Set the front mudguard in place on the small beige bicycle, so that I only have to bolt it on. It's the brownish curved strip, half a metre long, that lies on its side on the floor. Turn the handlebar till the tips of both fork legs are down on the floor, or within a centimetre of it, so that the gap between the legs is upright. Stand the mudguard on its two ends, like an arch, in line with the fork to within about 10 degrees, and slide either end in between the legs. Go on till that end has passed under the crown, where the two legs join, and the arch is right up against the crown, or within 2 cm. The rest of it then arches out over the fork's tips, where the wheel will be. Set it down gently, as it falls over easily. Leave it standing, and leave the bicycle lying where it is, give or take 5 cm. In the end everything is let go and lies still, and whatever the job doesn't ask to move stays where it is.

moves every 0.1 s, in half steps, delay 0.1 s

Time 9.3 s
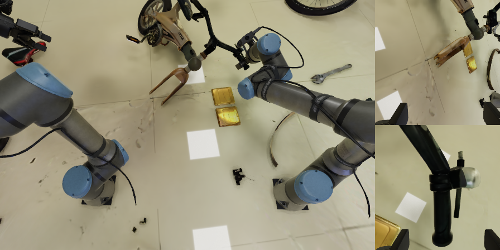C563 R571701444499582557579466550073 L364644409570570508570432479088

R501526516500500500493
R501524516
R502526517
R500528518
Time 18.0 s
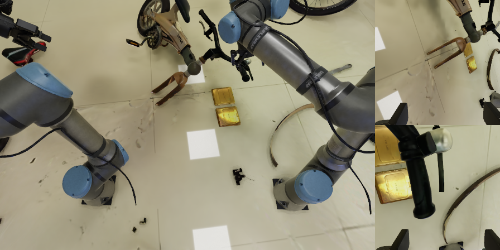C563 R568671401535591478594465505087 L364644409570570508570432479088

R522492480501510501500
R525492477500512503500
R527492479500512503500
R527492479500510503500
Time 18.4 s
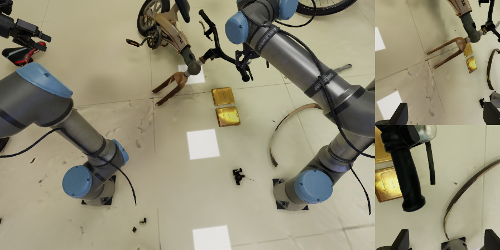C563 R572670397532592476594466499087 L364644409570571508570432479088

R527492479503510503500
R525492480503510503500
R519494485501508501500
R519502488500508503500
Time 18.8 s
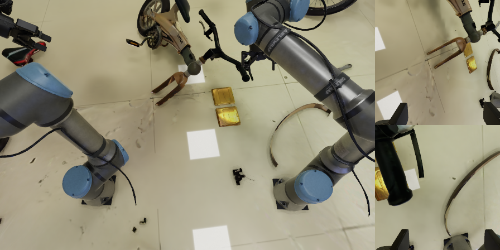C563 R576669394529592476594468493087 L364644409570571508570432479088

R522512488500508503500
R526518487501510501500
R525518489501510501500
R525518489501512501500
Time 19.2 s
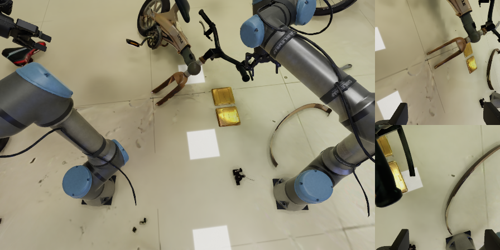C563 R580672392527593474594469488087 L364644409570571508570432479088

R526518490501512504500
R526518487500512503500
R519512491501506501500
R516514494501506501500
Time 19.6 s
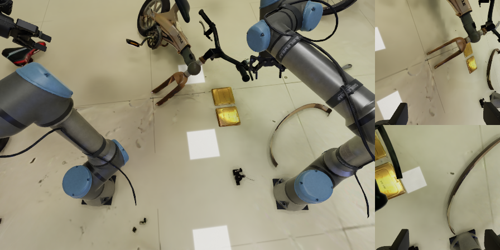C563 R584675390524593472594471481087 L364644409570571508570432479088

R516518497501506501500
R520524495500508503500
R522524494501508501500
R522524494501508501500
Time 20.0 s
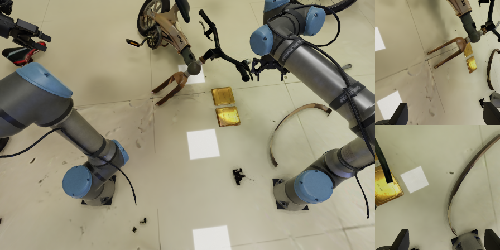C563 R587679389522594472593472477087 L364644409570571508570432479088

R522524494501510501500
R520524495500510503500
R517518495500508503500
R516518494501506501500
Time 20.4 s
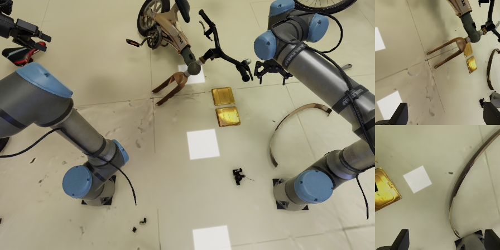C563 R590684389519594471592473472087 L364644409570571508570432479088

R517520495501506501500
R520526495501508501500
R520526495500508503500
R522524494501510501500
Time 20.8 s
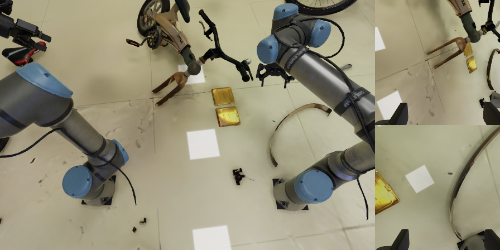C563 R593687388517594471591474469087 L364644409570571508570432479088

R522524494501510501500
R522524494501510501500
R516520494500506503500
R516518497500506503500
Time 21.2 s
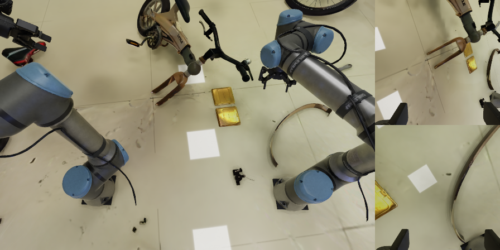C563 R597692387514595470590475463087 L364644409570571508570432479088

R517520495501506501500
R522524494501508501500
R520524493501508501500
R520524495500510503500
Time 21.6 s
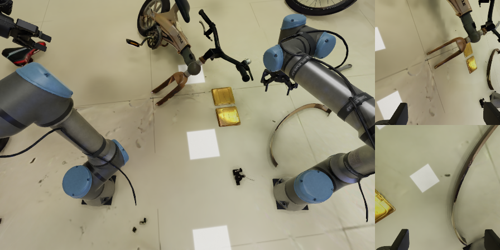C563 R599696386512595470588476460087 L364644409570571508570432479088

R520526495501508501500
R522526494501508501500
R516520494500506500500
R517518495500508503500
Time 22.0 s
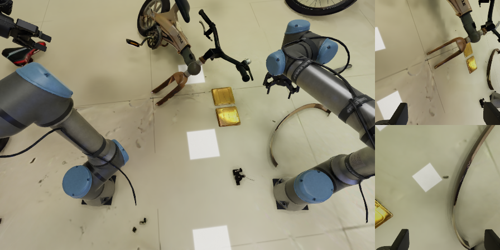C563 R603701385510595470587477455087 L364644409570571508570432479088

R517520495500508503500
R522526494501508501500
R520524495501508501500
R520526495501508501500
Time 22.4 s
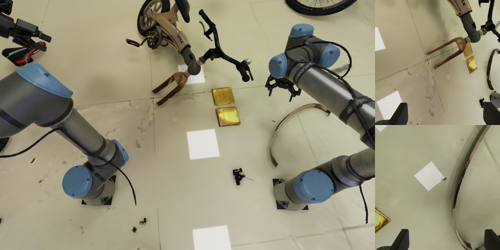C563 R606705384507595470584479451087 L364644409570571508570432479088

R520526495500510503500
R520526493501508501500
R517520495500508500500
R517520495500506500500
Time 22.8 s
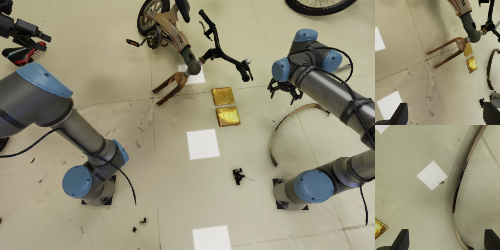C563 R609710383504595470582480446087 L364644409570571508570432479088

R519520497500508503500
R520526495500508503500
R519526494500508503500
R519528494501508501500
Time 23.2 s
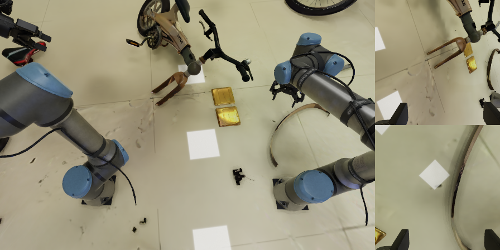C563 R612713383502595470580481443087 L364644409570571508570432479088

R520526493501508501500
R522526494501510501500
R517518495500506500500
R516522497499508501500
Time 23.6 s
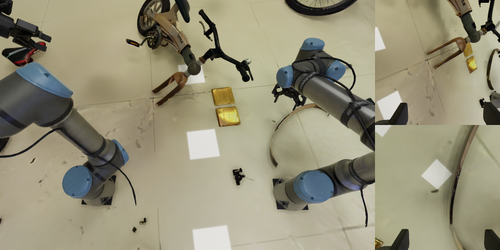C563 R616718382499596471577482438087 L364644409570571508570432479088

R517522495500506503500
R522528494500508503500
R520526493501508501500
R517524495501508501500
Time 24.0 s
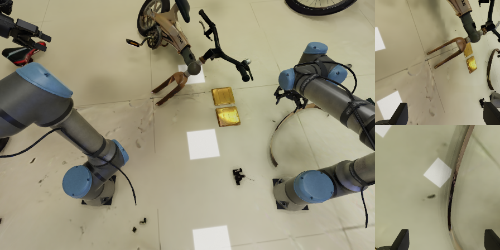C563 R619723381496596471574483435087 L364644409570571508570432479088

R517522495501508501500
R516522497499506501500
R514520495499506501500
R512516495
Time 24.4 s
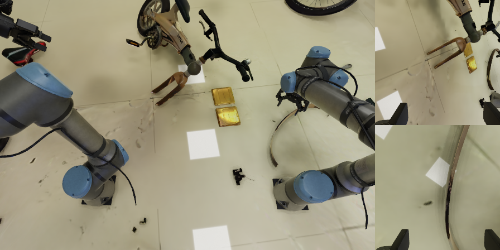C563 R622726381494596471571484432087 L364644409570571508570432479088

R512512495501504501500
R510512496500504500500
R510514496500506500500
R509512498
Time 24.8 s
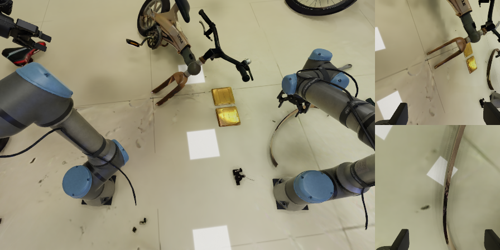C563 R623728380493596472570484430087 L364644409570571508570432479088

R509512498501504501500
R509510498
R509510498500504500500
R507508496
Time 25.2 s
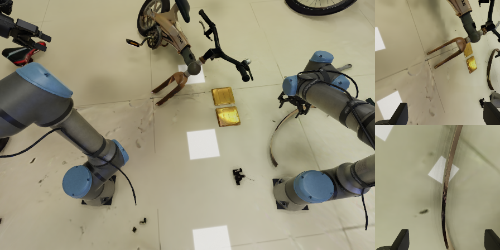C563 R625730380492596472569485429087 L364644409570571508570432479088

R506508497
R506506497500502500500
R507506499
R506506497
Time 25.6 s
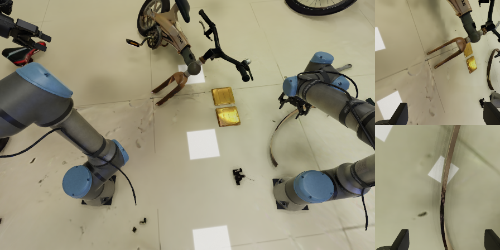C563 R626731380492596472567485428087 L364644409570571508570432479088

R506506497500502503500
R504506499
R506506497
R503506497
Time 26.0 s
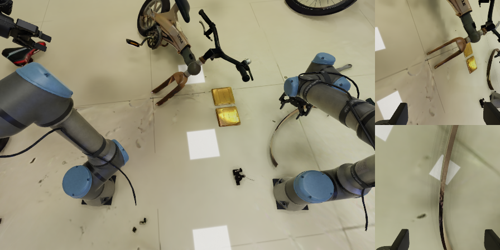C563 R626732379490596472567486427087 L364644409570571508570432479088

R504504496
R504504499500502500500
R506506497
R504506499
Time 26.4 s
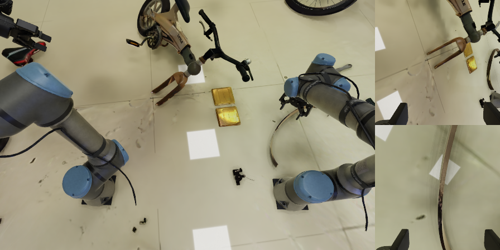C563 R627733379490596472567486427087 L364644409570571508570432479088

R504506499500502500500
R504504499
R503502497
hold
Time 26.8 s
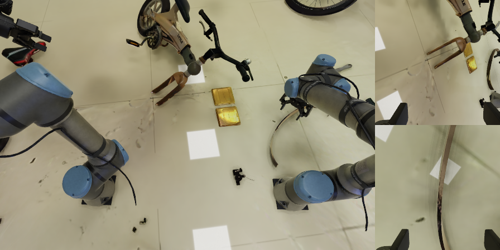C563 R627734379490596473566486426087 L364644409570571508570432479088

hold
hold
R501512499500502500460
R501524499500502500460
R500534497500502500460
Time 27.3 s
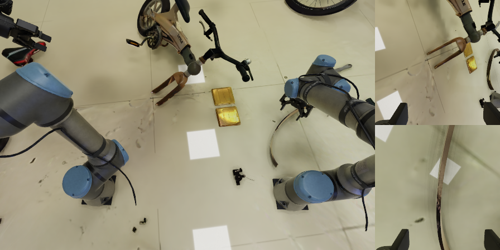C563 R627735379490596473566486426080 L364644409570571508570432479088

R499530499499500499467
R499530499499500499482
R499530499499500499493
R500534497
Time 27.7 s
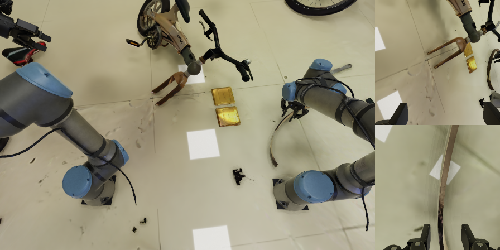C563 R627741379490596472565485425040 L364644409570571508570432479088

R500530497
R499532499
R499532499
R499532499
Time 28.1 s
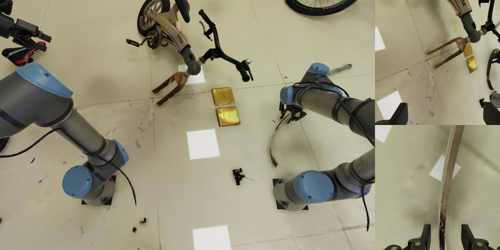C563 R627746378490596472565485425040 L364644409570571508570432479088

R500520497500502500495
R500508497500502500495
hold
hold
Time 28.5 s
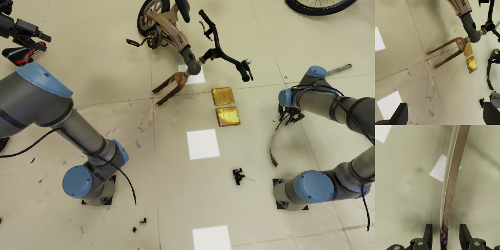C563 R627749378490596472564485425035 L364644409570571508570432479088

hold
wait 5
R500500500500500500465
R500500500500500500465
R500500500500500500466
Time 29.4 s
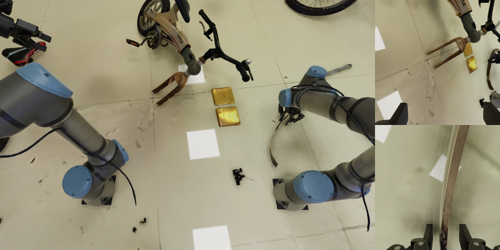C563 R627749378490596472564485425020 L364644409570571508570432479088

R500500500500500500480
R500500500500500500492
R501500501500500500492
R501500501500500500492
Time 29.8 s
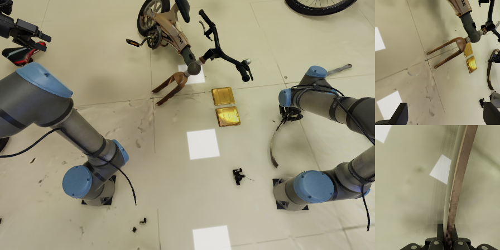C563 R627749378490596472564485425008 L364644409570570508570432479088

R499500501
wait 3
R496468498
R492436497501500501492
R464406489510502502492
R441402483517504504492
R417406473524506506492
